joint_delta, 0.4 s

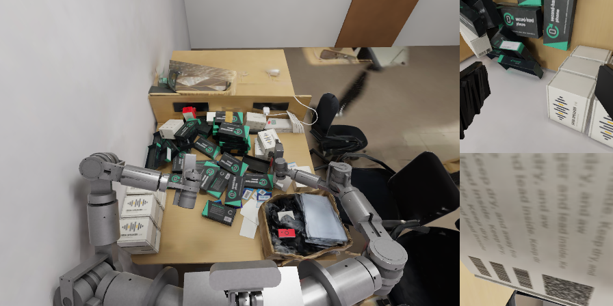R joints -26 69 -3 -49 -5 54 10, 840 -323 118, 93 -12 -34, 34 -4 94, 96. L joints -41 83 22 -105 -101 95 -9, 472 211 449, 52 23 -82, -86 12 -50, 65. Camera -97 36 1415, 57 -3 -82, -6 -100 0

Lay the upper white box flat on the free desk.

R500503502509500493498495 L500500500500500500500499
